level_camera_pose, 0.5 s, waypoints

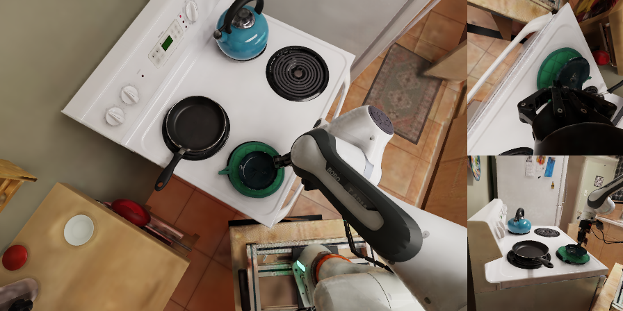R 147 697 126, -42 90 -10, -89 -43 -15, 7. Camera 749, 1 97 22, 100 -1 0
R537674281458590490411457485007

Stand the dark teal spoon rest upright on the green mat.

R536676283458590492411457483000
